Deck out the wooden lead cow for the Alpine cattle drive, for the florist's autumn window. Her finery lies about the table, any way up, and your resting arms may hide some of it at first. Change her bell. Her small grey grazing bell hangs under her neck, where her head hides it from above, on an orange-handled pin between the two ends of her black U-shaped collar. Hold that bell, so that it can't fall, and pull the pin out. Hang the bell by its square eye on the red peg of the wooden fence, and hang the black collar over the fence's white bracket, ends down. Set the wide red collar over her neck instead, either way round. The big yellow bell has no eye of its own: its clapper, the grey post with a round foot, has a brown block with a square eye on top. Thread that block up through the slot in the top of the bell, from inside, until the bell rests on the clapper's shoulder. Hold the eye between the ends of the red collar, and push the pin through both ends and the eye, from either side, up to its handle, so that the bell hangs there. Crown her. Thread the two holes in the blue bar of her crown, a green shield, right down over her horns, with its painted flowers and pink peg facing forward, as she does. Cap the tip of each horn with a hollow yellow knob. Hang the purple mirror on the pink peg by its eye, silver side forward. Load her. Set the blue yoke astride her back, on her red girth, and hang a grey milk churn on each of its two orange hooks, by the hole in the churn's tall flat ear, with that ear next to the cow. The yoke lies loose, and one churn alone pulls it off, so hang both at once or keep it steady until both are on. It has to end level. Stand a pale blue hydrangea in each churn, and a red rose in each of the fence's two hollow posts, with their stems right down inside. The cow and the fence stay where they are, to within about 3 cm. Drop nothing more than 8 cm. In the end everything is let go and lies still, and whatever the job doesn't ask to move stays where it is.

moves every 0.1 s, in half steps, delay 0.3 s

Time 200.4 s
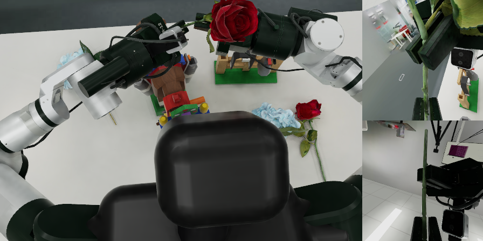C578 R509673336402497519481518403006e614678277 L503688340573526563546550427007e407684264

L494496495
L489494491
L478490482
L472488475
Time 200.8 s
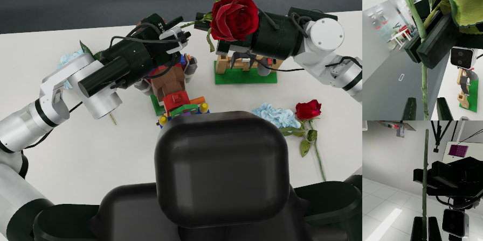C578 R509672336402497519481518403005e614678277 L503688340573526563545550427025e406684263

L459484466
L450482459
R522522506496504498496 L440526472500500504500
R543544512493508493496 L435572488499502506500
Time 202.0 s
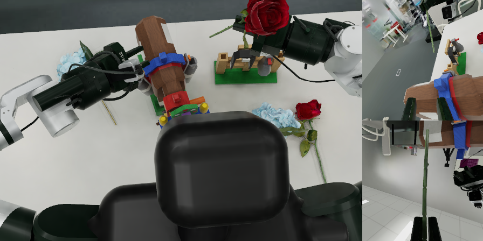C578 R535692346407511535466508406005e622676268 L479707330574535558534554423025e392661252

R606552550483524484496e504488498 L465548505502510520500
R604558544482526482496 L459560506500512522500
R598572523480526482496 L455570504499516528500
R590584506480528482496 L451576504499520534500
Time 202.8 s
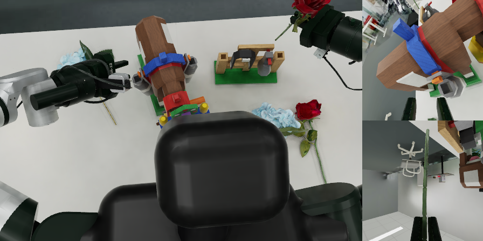C578 R577720361431543558435497424005e625671265 L463734330567561543499558419025e399650265

R498510500 L461560506499522534500
L464560503499520534500
L466556501499520534500
L466552503499520534500
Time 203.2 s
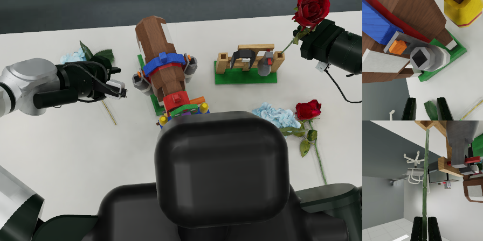C578 R579729359434547559432496427005e625673263 L455747331555577533472554420025e404651271

L468550503499520534500
L470550501499520534500
L464556501499524538500
L460564502498526544500
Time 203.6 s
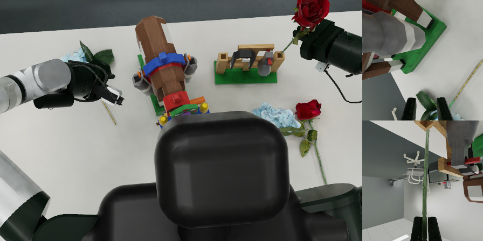C578 R579729359434547559432496427005e625673263 L448757331541588526452544424025e408654275

L454574502497532556500
L450582501496538564500
L466560503498528546500
L482536500498516526500
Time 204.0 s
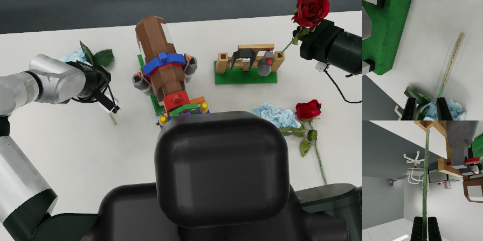C578 R579729359434547559432496427005e625673263 L440770331516597519428524435025e414660280

L488514503499506512500
L498506502e496512496
Le493506493
hold
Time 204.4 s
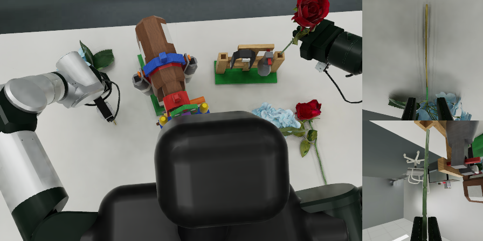C578 R579729359434547559432496427005e625673263 L434780331491598516414500448025e423668284

L496498502
L496498502
L498498502
hold
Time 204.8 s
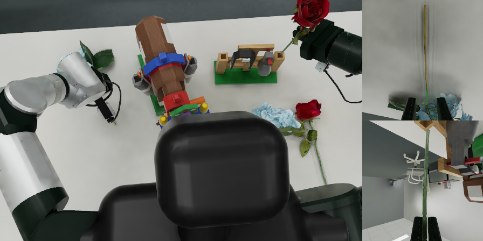C578 R579729359434547559432496427005e625673263 L434781330490598516414499449025e422670284

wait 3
R500500500500500498496
R500502500502500496496
hold
hold
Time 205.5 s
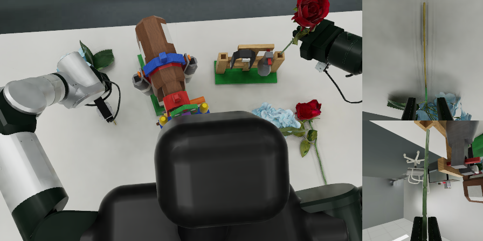C578 R579729359434547559432496427005e625673263 L433781331490598516414500448025e422670284

R500502502
R500506502
R500510500
R500514500
R500516500
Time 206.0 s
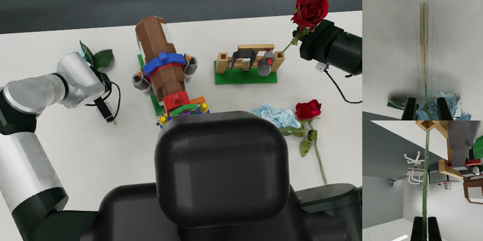C578 R579729359435547559432498427005e625673263 L433781331490598516414500448025e422670284

R500516500
R498518500
R498520500
R498532500
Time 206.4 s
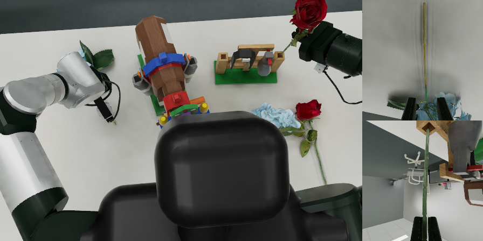C578 R579732359435547559432498427005e624675263 L433781331490598516414500448025e422670284

R500542500
R500550500
R500550500
R498552500
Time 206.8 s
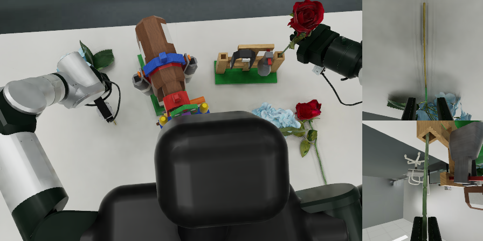C578 R579737359435547559432498427005e622679264 L433781331490598516414500448025e422670284

R496552500
R496552500
R496552500
R498544502
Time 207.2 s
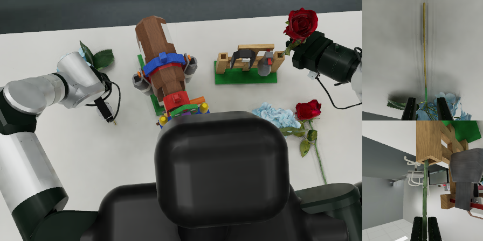C578 R579747359435547559432498427005e618686265 L433781331490598516414500448025e422670284

R498536502
R498522502
R500512500
hold
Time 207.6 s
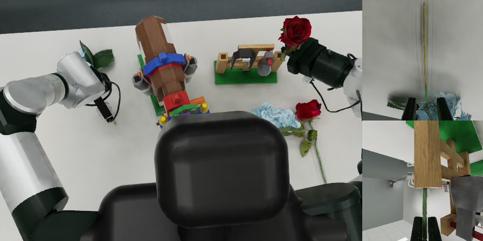C578 R578756359435547559432498427005e613692267 L433781331490598516414500448025e422670284

hold
hold
hold
R500500500500502498514 L500512504
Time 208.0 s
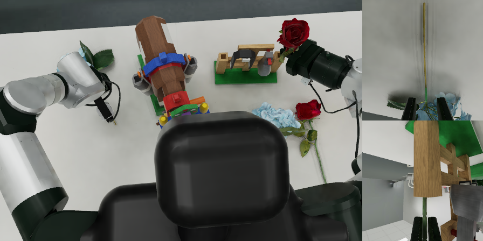C578 R578758359435547559432498427005e611694268 L433781331490598516414500448025e423670284

R500500500500502498514 L497526506
R500500498500500500511 L497544506
L495554508500498498500e516568481
L495548506e514568479
L494542501
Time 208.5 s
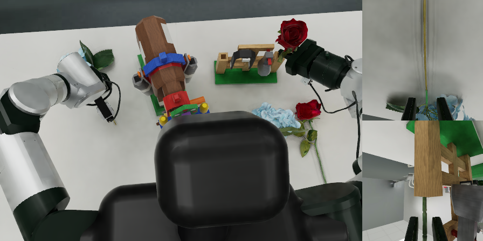C578 R578758359435547560431498427017e611694268 L433784332490598517414500449025e424673283

L500526502
L502514500
L500504500
Le499510492
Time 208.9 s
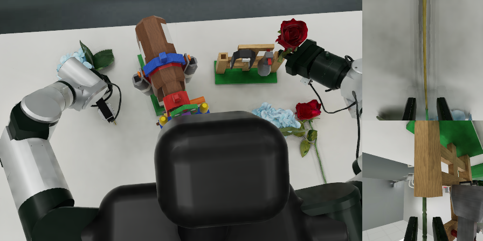C578 R578758359435547560431498427018e611694268 L432792333490598516414500448025e427684281

Le497510494
hold
hold
L502500502500500500476
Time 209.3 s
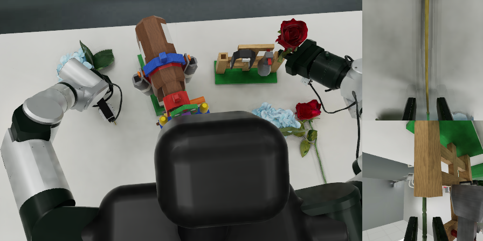C578 R578758359435547560431498427018e611694267 L432793333490598517415500448025e428685280

L502500502500500500476
L500500500500500500488
hold
hold
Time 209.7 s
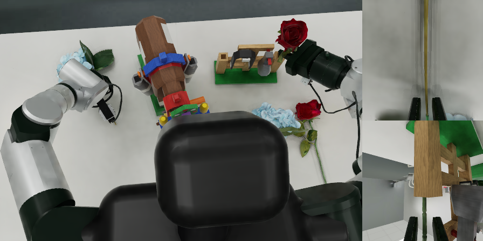C578 R578758359435547560431498427018e611694267 L432794333490598516415500448008e427686280

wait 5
R507496495 L500492500
R511492489 L500484500
R522486480 L504468504504504498498
R529480472 L508456503509508495498
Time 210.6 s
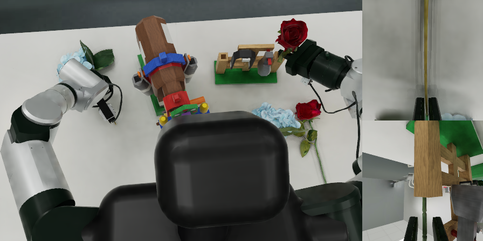C578 R578758358435547560431498427018e612694267 L432794333490598516415500448003e427685280

R530478475496500500500 L516446501517518490498
R524478478494502499500 L522440500523526486498e429458467
R516478483494502497500 L529430495530534485498e420460451
R514480483492504497500 L533422493536536481498
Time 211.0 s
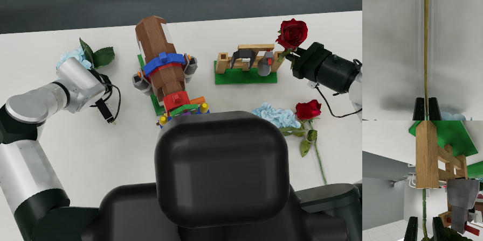C578 R584754354435548559431497428018e617690263 L434786333496597523412507453003e418678277

R511478485492504497500 L539412490540542478498
R512482483490504495500 L541404490544544478498
R514480479488504495500 L535410489544538482498
R514476477488506495500 L531420489542534484498
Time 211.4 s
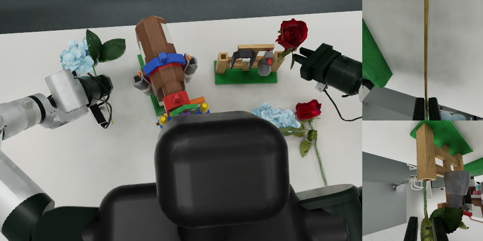C578 R587750351438551559429495430018e622684259 L440772332514589543405524479003e405671269

R520468462481512492500 L529432489536530485498
R523462446473514491500 L525438490533526487498
R520466432467516487500 L531422491544530484498e485534426
R515474425463520485500 L535408489552536483498
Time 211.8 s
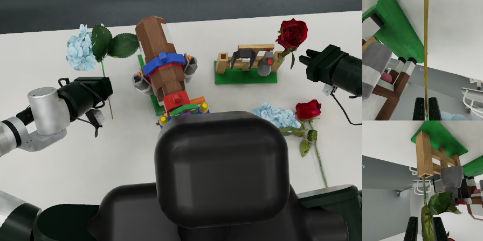C578 R590745347443558558425491435018e627673257 L447754331539569561409537516003e394670253

R506488432467516487500 L537400487556536479498
R501496446475512490500 L537396489560536479498
R496504455479510492500 L537398489562532478498e506518501
R493504463483508492500 L537396491564532478498e508506527
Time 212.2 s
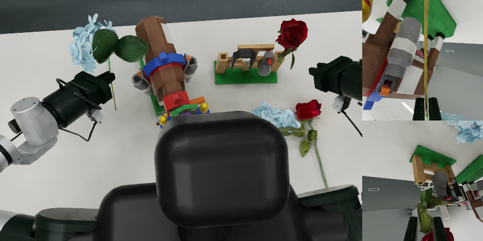C578 R594739334456575549415483449018e630650256 L455736329562541567422535551003e392676240

R491508467484506495500 L535404495556528479498
R489510465484506495500 L528422499544520482498
R490516461483508492500 L522456498531514487498
R486518459481510492500 L518474502525510490498e515510534
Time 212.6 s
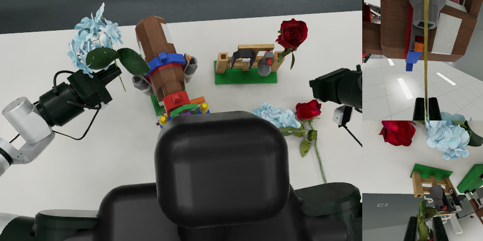C578 R593739325464584540410481460018e629641256 L463715326581502559442516580003e393681238

R480528450477512492500 L512496503512506495498e509500529
R473538443473514491500 L506510503
R460556428465518489500 L502510502
R453570419461522486500
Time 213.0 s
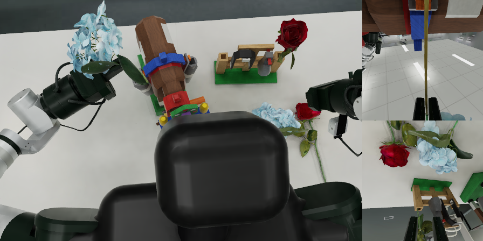C578 R591744316473592529406480473018e629642257 L468707326586483548451502587003e396685243

R445580419459522488500
R443586420459522488500 Le497490510
R446586429461520488500 Le497488512
R450586435463520489500
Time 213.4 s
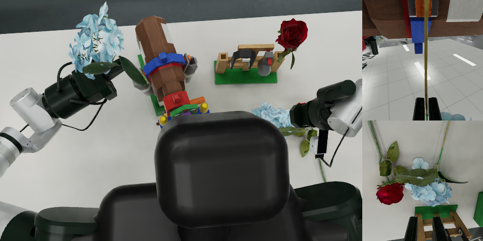C578 R584755302483598509402484491018e628652261 L468708326586483548451502587003e397685245

R459580446465520489500e459614514
R460574452467518491500e455608504
R473552467478514494500
R484530482488506497500
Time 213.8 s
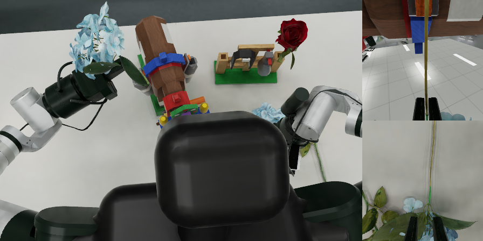C578 R575773287492598483401493510018e623672268 L468708326586483548452502588003e397684246

R495512493494502497500
R496504498e496512496
Re499508494
hold
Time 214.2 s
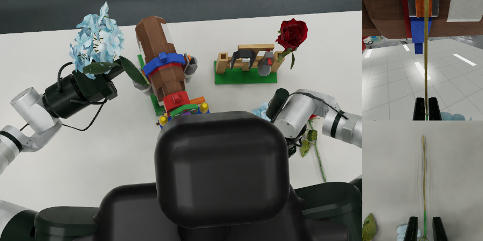C578 R570782281493595470402499519018e617685269 L468708326586483548452502587003e397684246

hold
hold
hold
hold
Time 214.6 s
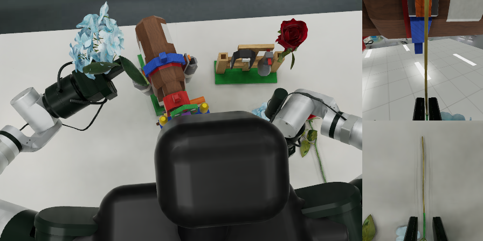C578 R570782281494595470402500519018e616686268 L468708326586483548452502587003e397684246

hold
L494500497500498496498
L488500497
L490504497
L496502500
L500504500
L500508500
L502512500
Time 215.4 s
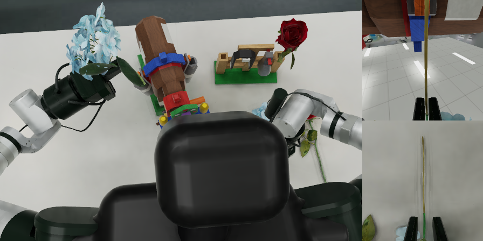C578 R570782281494595470402500519018e616686268 L466708326585481548451502587003e397684246

L504514500
L506514501
L506514501
L506514499
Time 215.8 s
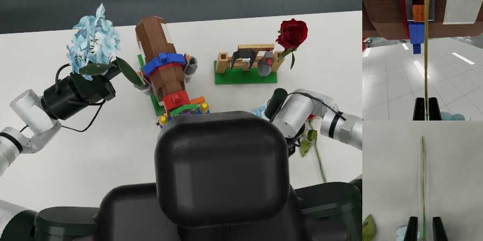C578 R570782281494595470402500519018e616686268 L466710326585481549451503587003e397685246

L504516500
L506524501e513508515
L508534501e516514520
L512540501
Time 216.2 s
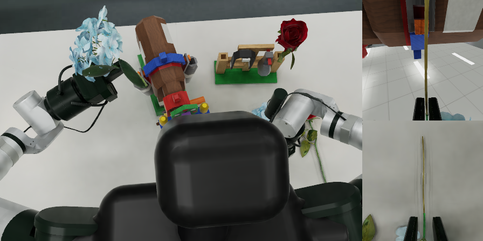C578 R570782281494595470402500519018e616686268 L467712326585481549451503587003e399687247

L512542503
L512542503
L512544503
L512544503
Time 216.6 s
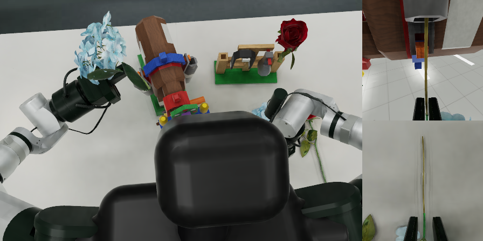C578 R570782281494595470402500519018e616686268 L468719326585481549451503587003e402690249

L512544503
L510536501
L508530501e524512520
L506518501e516504518
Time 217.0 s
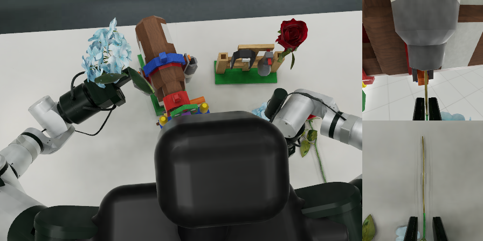C578 R570782281494595470402500519018e616686268 L470728327585481549451503587003e407696252

L506510501
L504502500
hold
hold
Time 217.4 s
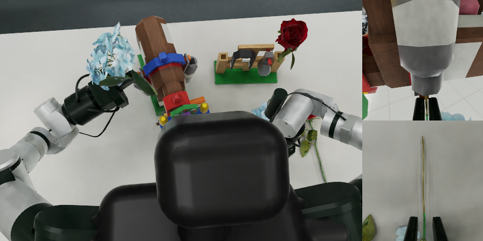C578 R570782281494595470402500519018e616686268 L471733327585481549451502587003e411698254

hold
R500512496500500500507 L502500500500500498514
R499524490500500500507 L502500500500500498514
R500538482 L500500500500500498511
R498548480e486542473
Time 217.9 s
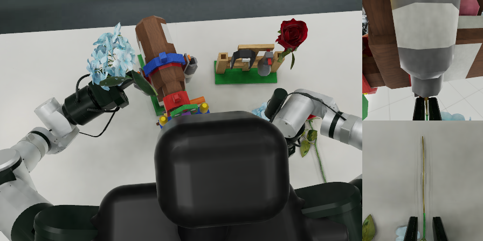C578 R570782281494595470402500519019e616687268 L471733327585481549451502587004e411698255

R500544482e487544469
R495534486
R499520494
R498510496
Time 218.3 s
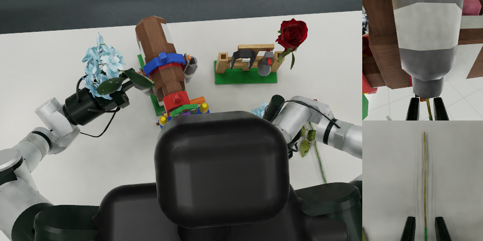C578 R569790278494595470402500518024e614692265 L471733327585480549451503587016e412699255

R500504498e497512486
Re497512486
hold
hold
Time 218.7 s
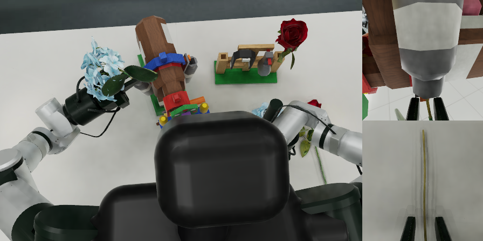C578 R569794277494595470402500519024e613696263 L471733327585480549451503587016e412699255

R500500500500498500476
R500500500500498500476
R500500500500500500488
hold
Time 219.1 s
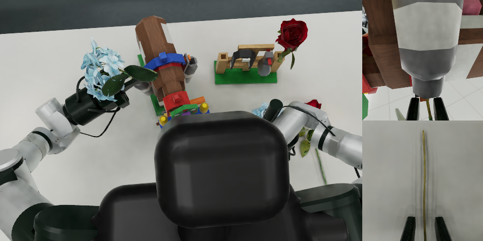C578 R569794277494595470402500519018e612697261 L471733327585480549451503587016e412699255

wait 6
R500492500 L494502495
R500484500 L487504493
R495466510506498503497 L469508483
R488454519510494505497e516494479 L456514476498500504500
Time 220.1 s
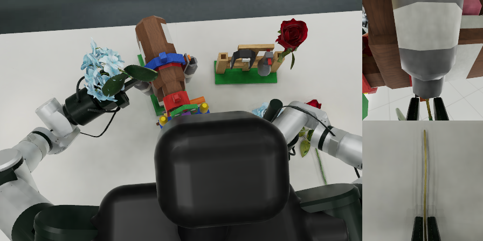C578 R569794277494595470402500518004e612697261 L471733327585480549451503587016e412699254

R468434541523486510497e518494476 L434510450498486496500
R449420558535484517497 L420502426501472486500
R443410569540480520497 L408506425497452470500
R445408571541478518497e511494485 L405504441496438459500
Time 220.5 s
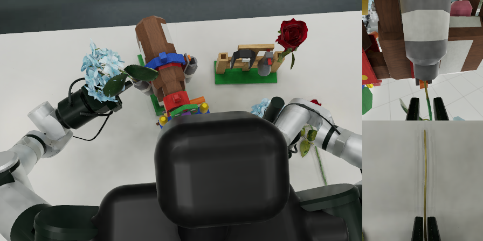C578 R567786280493596475401497515004e615695260 L464734324584479550449503586016e410699251

R443406571541478518497e502508480 L410510452490432457500e507524406
R439406571540480520497 L413510460488432457500e512518415
R441406571540478520497 L423512465482434456500
R443404573540478520497e492512495 L425512467478434456500
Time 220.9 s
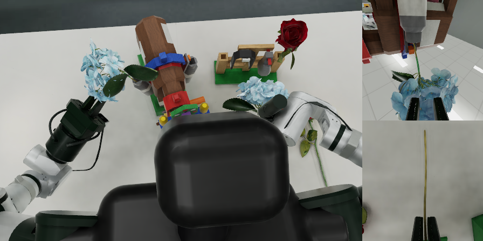C578 R556768294482598500402482497004e618692257 L446734312554464576424518562016e406702232

R443404573541478518497e486522495 L427510469474436457500
R441406569540480520497 L428510471470438457500
R441404571542478520497 L432510472466442455500
R441404571540478520497 L436510472466444453500
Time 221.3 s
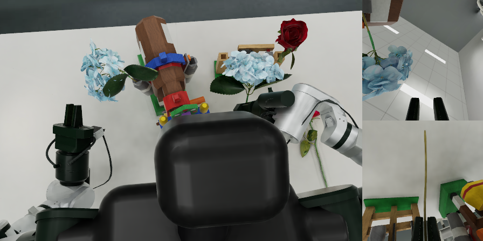C578 R544749309467591524407473475004e618693257 L429736306499467595414549516016e410705215

R443402571540478520497e480512520 L444510475464448455500
R443402571540480520497e474518522 L450510477464452457500e512500479
R441404571540480520497 L456506478468456457500e504502496
R441404571540478520497 L462506480468460459500
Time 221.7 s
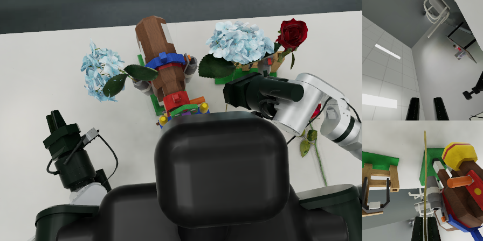C578 R532730323450576542417471452004e616694260 L415738301453499588437571467016e414704203

R448410566539480518497 L465504483468462459500
R452416560535484517497e469508533 L465502485470464459500
R464450539523488512497e472514522 L469502487472466457500
R476480524513494507497 L471502485472466457500
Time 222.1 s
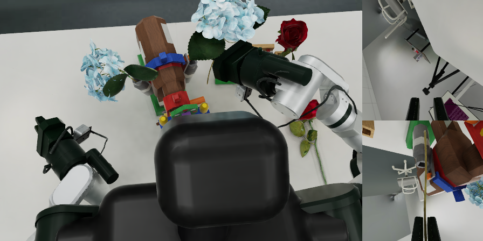C578 R521711337434554552429478433004e611696266 L405741296433538564476570433016e415705202

R487504509506498503497 L475500486474468457500e466490565
R492512501 L477502484474468457500e458480566
R496510500 L474500482472470459500
R498504500 L482504480474468457500
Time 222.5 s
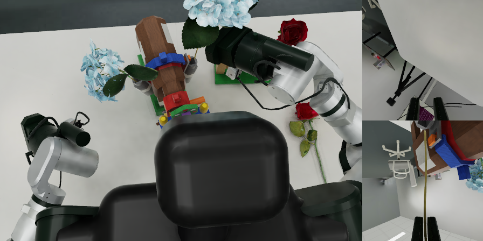C578 R514703345427541554436484425004e606697269 L399744291439571534516553417016e414707211

L488504479476468458500
L484502474475472462500
L499508470478470458500
L505508466478468456500e473460514
